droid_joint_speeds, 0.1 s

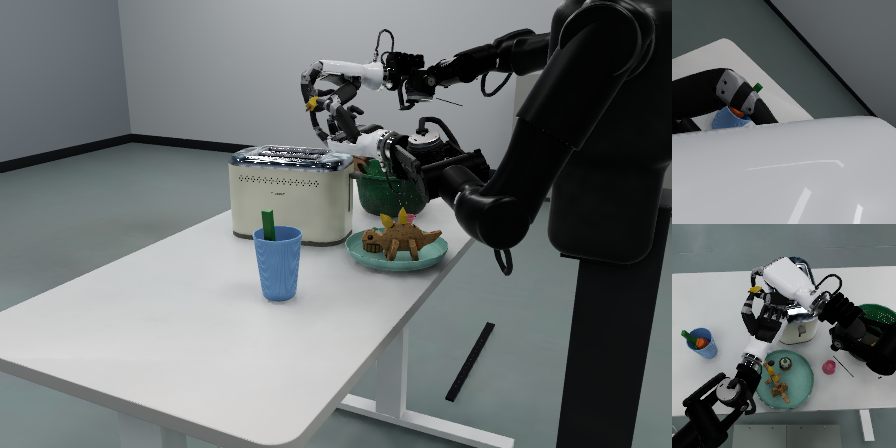R joints 79 -17 5 70 -81 -22 0, 505 90 250, -4 91 -41, 71 31 64, 14, tips -45 126 182, -48 163 202, -49 123 148, -68 130 137, -88 137 128. L joints -23 0 -49 -93 -42 3 -27, 498 82 246, 74 33 58, 66 -51 -55, 31, tips 36 111 189, 39 178 200, 43 125 148, 65 130 141, 85 134 133. Camera -102 1095 403, 46 -83 -31, -88 -48 0

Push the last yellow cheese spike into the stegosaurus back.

[0.16, -0.19, 0.05, -0.02, 0.05, 0.22, 0.25, 1.00, 0.000, 0.000, 0.000, 0.000, 0.000, 0.000, 0.000, 0.000, 0.000, 0.000, 0.000, 0.000, 0.000, 0.000, 0.000, 0.26, 0.30, -0.05, -0.29, -0.06, -0.05, 0.12, 0.60, 0.000, 0.000, 0.000, 0.000, 0.000, 0.000, 0.000, 0.000, 0.000, 0.000, 0.000, 0.000, 0.000, 0.000, 0.000]
